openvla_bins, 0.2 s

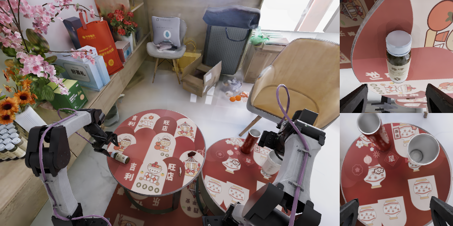R 435 147 649, 23 36 90, 84 40 -38, 80. L -304 196 819, 38 76 53, 40 -65 64, 62. Camera 813, 1 -69 -72

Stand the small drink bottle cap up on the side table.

128 128 128 128 128 128 226 128 128 128 128 128 128 176
